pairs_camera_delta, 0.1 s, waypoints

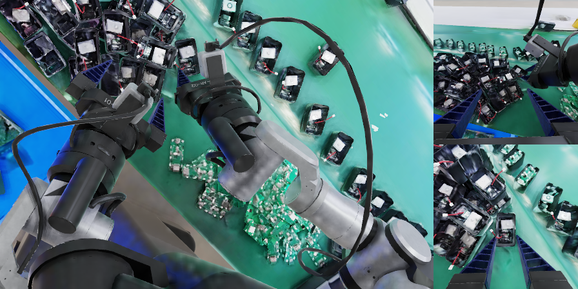R -50 -149 954, -41 -65 64, 91 -29 29, 44. L -136 -101 814, 27 -72 63, 76 56 32, 103. Camera 956, 32 6 -94

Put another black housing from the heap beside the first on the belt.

R: position x=+2 y=-1 z=+0 rotation rx=-0.2 ry=+0.2 rz=+0.4 grip=-14
